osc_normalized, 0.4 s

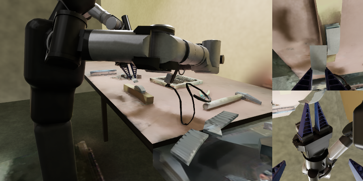R 365 -96 200, -39 90 -18, -91 -36 19, 103. L 328 -25 105, 5 -48 -88, 98 -13 12, 22. Camera -108 -840 328, 47 83 -30, 87 -49 0

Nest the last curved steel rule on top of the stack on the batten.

[0.000, 0.000, 0.000, 0.000, 0.000, 0.000, -1.00, -0.001, -0.032, -0.026, 0.142, 0.147, 0.130, 1.00]
